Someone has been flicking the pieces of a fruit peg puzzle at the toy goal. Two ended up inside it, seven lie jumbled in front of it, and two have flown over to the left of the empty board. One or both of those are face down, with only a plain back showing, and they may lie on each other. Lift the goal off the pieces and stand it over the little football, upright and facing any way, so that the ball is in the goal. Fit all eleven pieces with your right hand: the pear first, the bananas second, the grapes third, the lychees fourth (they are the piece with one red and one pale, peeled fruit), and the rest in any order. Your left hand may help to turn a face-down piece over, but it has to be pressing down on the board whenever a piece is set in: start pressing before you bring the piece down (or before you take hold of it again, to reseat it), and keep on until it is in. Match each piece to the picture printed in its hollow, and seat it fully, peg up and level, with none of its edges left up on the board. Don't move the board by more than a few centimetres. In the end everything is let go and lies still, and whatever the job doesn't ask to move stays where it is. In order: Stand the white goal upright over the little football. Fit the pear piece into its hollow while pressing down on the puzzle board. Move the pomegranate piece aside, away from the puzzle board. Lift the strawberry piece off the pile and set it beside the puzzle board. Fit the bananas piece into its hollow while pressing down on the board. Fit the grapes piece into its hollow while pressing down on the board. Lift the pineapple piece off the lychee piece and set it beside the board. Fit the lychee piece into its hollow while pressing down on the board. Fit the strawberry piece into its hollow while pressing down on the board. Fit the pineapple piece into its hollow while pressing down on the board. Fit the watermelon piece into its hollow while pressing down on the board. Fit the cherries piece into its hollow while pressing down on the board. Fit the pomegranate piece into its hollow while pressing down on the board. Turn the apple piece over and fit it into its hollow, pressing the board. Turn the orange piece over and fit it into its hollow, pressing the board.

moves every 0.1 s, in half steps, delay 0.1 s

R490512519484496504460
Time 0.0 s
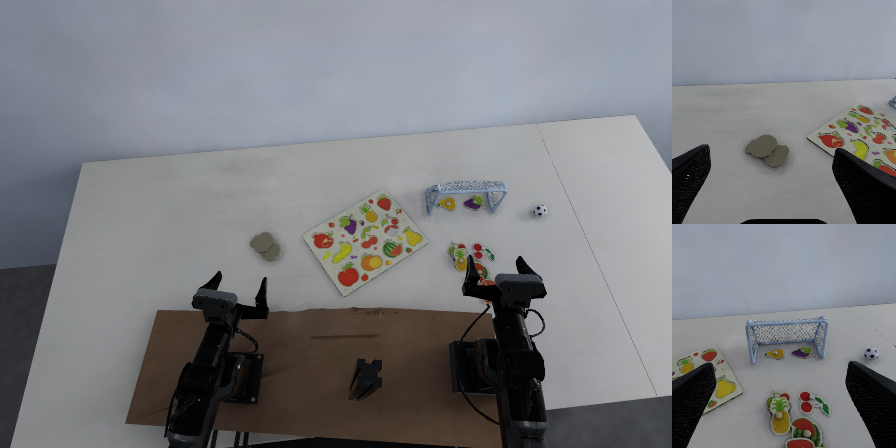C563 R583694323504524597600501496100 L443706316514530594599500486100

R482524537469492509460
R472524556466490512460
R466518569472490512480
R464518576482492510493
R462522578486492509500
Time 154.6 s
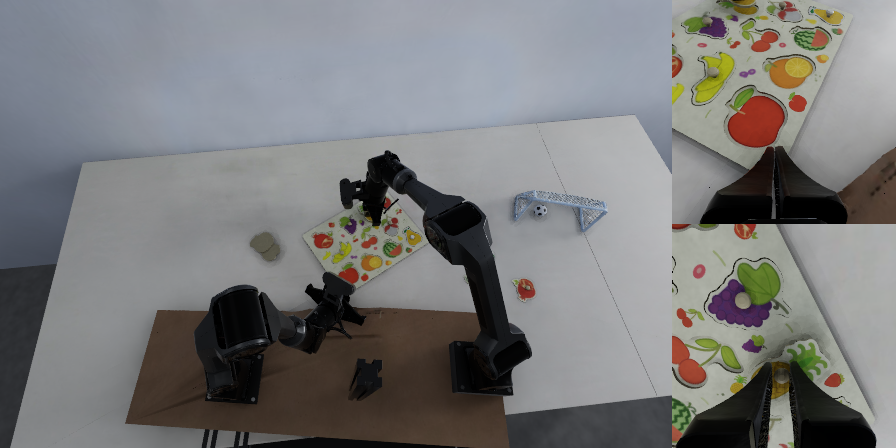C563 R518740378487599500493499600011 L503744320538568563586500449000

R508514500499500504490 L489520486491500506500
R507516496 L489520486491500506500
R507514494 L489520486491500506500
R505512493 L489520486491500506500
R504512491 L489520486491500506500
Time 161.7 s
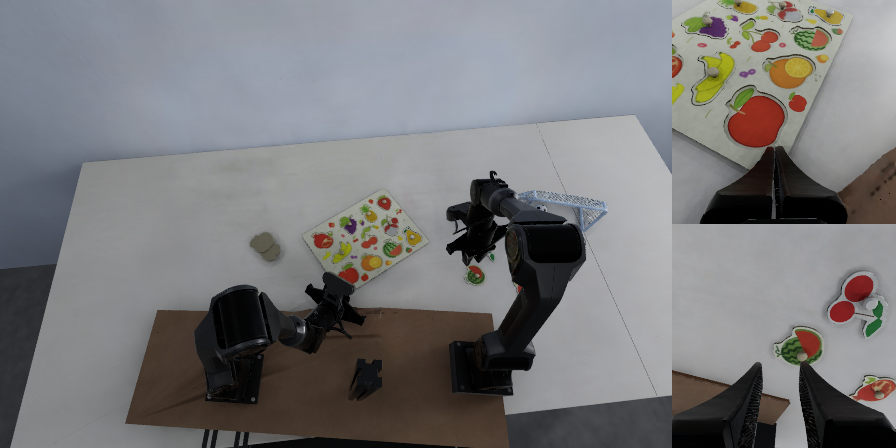C563 R586731335504595471596504528026 L503744320538568563586500449000

R525504492501514494500 L489520486491500506500
R520510496501510494500 L489520486491500506500
R517514494501508494500 L489520486491500506500
R517516492499506496500 L489520486491500506500
R517518492499506496500 L489520486491500506500
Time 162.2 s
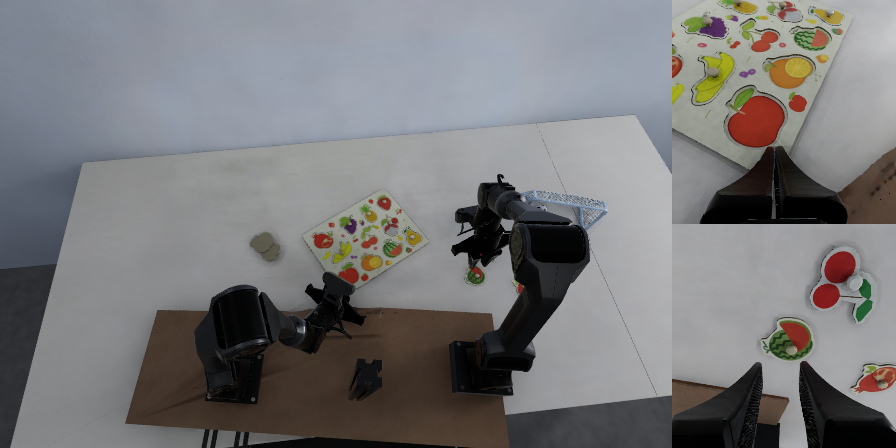C563 R588733334504596471598502521026 L503744320538568563586500449000

R517518492499506496500 L489520486491500506500
R515516493499508496500 L489520486491500506500
R513512495499506496500 L489520486491500506500
R509506496 L489520486491500506500
R507504496 L489520486491500506500
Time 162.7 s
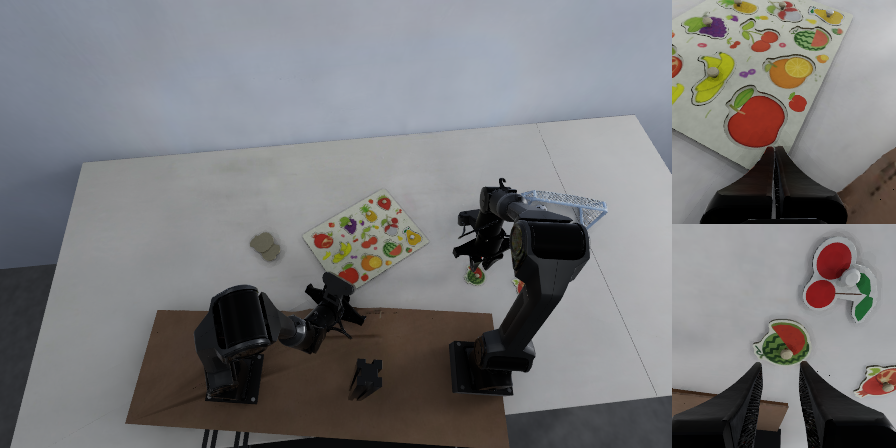C563 R590735333504596471599501517026 L503744320538568563586500449000

R507502496 L489520486491500506500
R507502496 L489520486491500506500
R507502496 L489520486491500506500
R507502496 L489520486491500506500
R504502499 L489520486491500506500
L489520486491500506500
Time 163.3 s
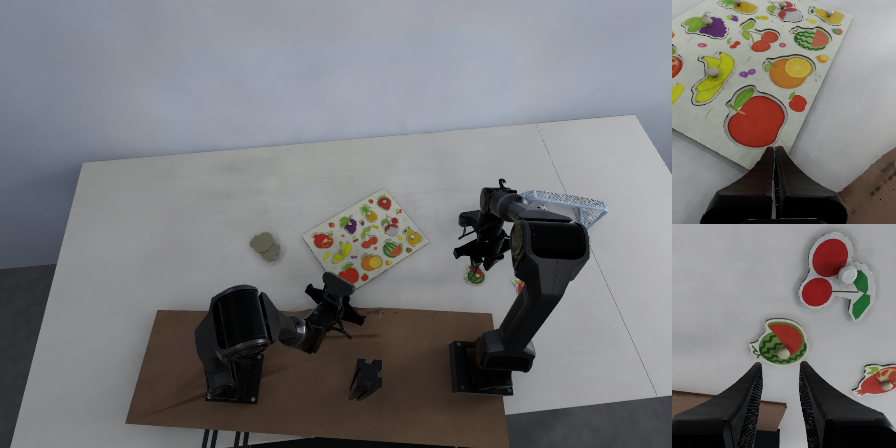C563 R591736333505595470599500517026 L503744320538568563586500449000

L489520486491500506500
L489520486491500506500
L489520486491500506500
L489520486491500506500
L489520486491500506500
R503512493 L489520486491500506500
R503520487 L489520486491500506500
R502526483 L489520486491500506500
R503524485 L489520486491500506500
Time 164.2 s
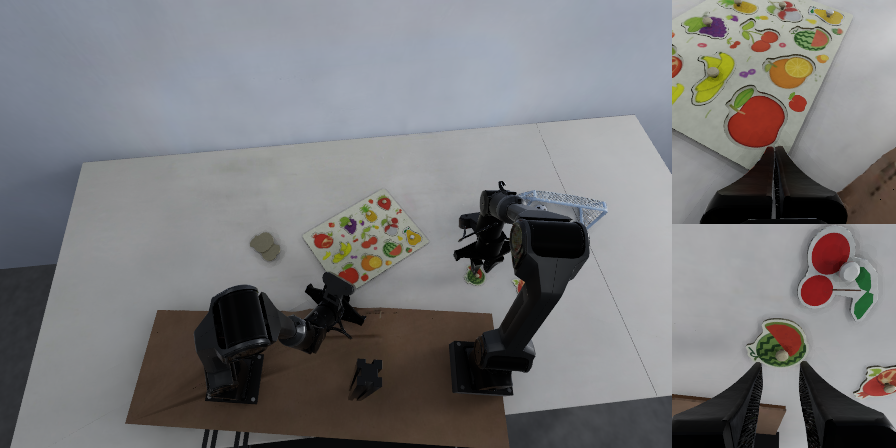C563 R591738331505595470599500516026 L503744320538568563586500449000

R502518489 L489520486491500506500
R501516494 L489520486491500506500
R501516496 L489520486491500506500
R502518498 L489520486491500506500
R500518498 L489520486491500506500
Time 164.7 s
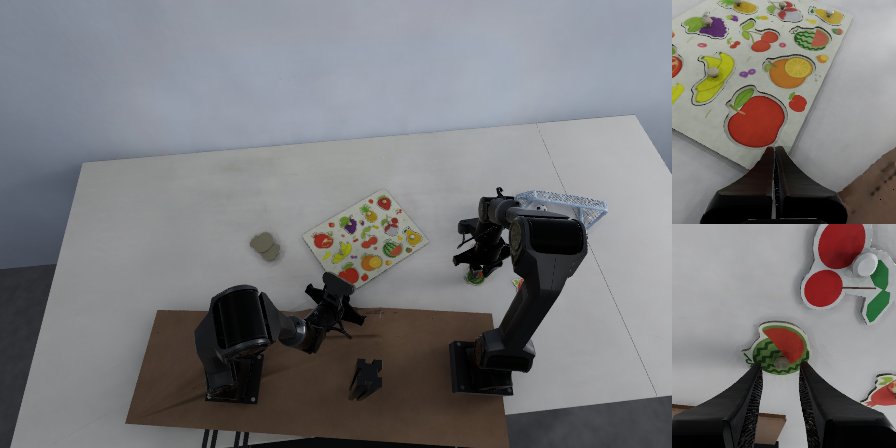C563 R591742330505595471599500517026 L503744320538568563586500449000

R500514498 L489520486491500506500
R500508498 L489520486491500506500
R500504498 L489520486491500506500
L489520486491500506500
L489520486491500506500
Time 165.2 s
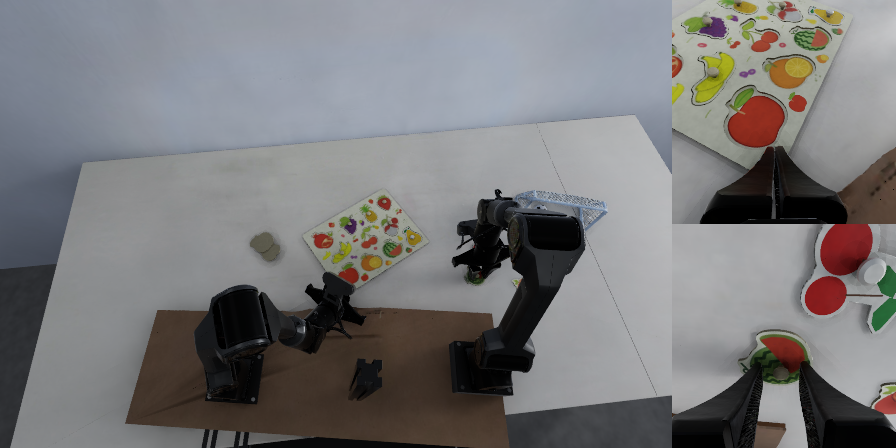C563 R591744330505595470599500516026 L503744320538568563586500449000

L489520486491500506500
L489520486491500506500
L489520486491500506500
L489520486491500506500
L489520486491500506500
L489520486491500506500
L489520486491500506500
L489520486491500506500
L489520486491500506500
R500500500498500498474 L489520486491500506500
R500500500498500498474 L489520486491500506500
R500498500500500500489 L489520486491500506500
R500498500500498500490 L489520486491500506500
R500500500500498500490 L489520486491500506500
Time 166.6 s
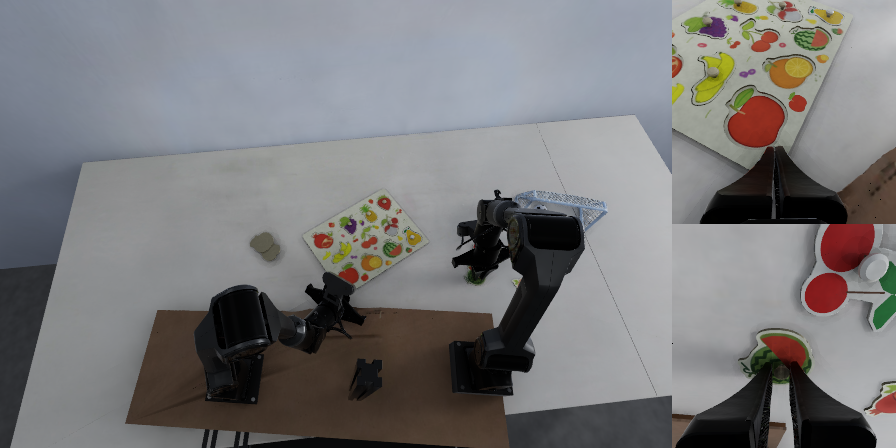C563 R591744330505595470599500516011 L503744320538568563586500449000

R500500500500500500490 L489520486491500506500
R496470501 L489520486491500506500
R494442501500502500490 L489520486491500506500
R476428510506514499490 L489520486491500506500
R455428518512528497490 L489520486491500506500
R435444523516540496490 L489520486491500506500
R426458525516548498490 L489520486491500506500
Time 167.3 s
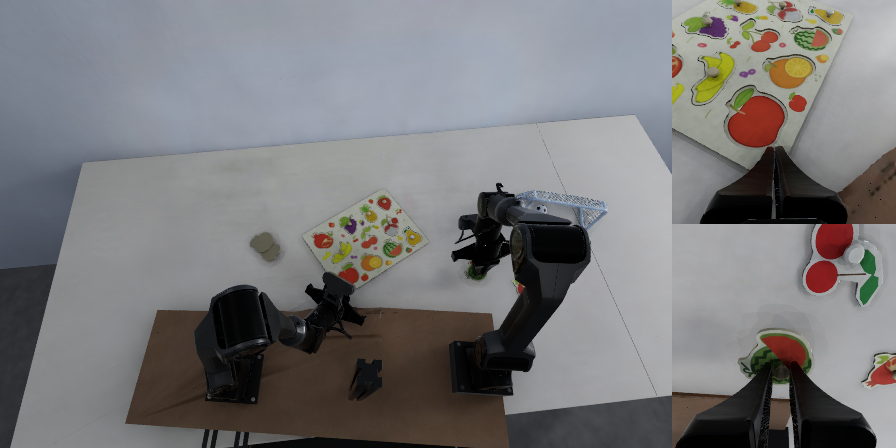C563 R587734331505596472600497506011 L503744320538568563586500449000

R424470525516550498490 L489520486491500506500
R424476525515552501490 L489520486491500506500
R424480525515552501490 L489520486491500506500
R422484528513552503490 L489520486491500506500
R423486530513552503490 L489520486491500506500
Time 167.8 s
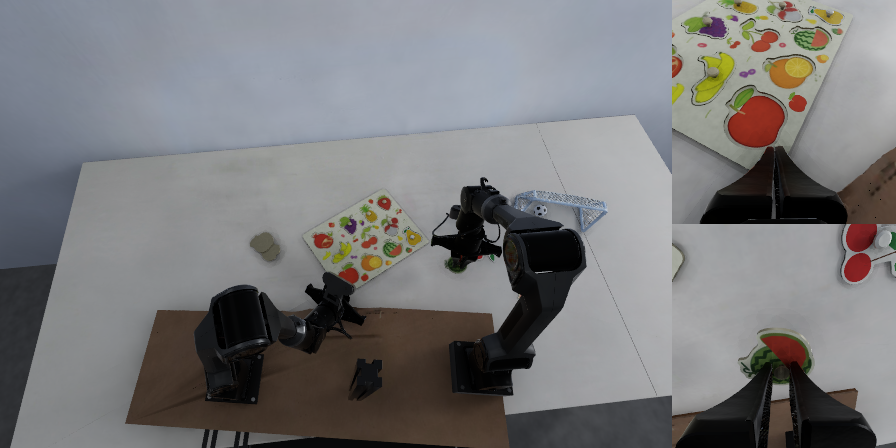C563 R572731334499598478596494473011 L503744320538568563586500449000

R424486534513552505490 L489520486491500506500
R425488533513554505490 L489520486491500506500
R427490533512554506490 L489520486491500506500
R427492531510554506490 L489520486491500506500
R427492531508554508490 L489520486491500506500
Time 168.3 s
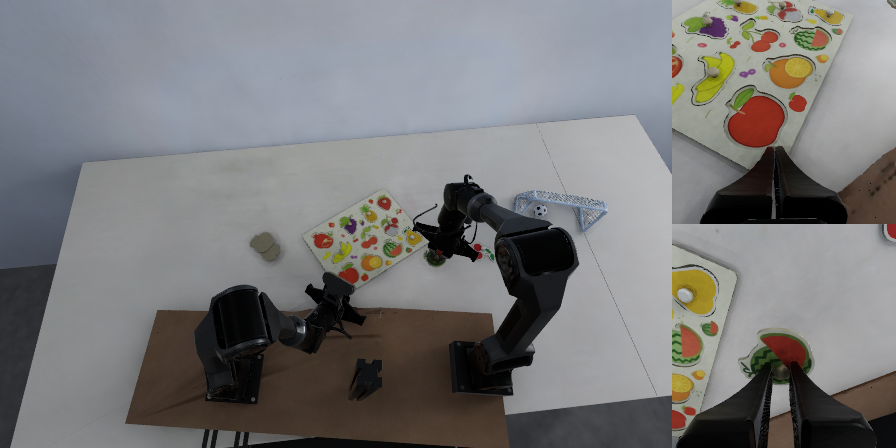C563 R558730339493599486581498441011 L503744320538568563586500449000

R427494531506554509490 L489520486491500506500
R427494531504552509490 L489520486491500506500
R429496530502552510490 L489520486491500506500
R429496528500552510490 L489520486491500506500
R430498528499552513490 L489520486491500506500
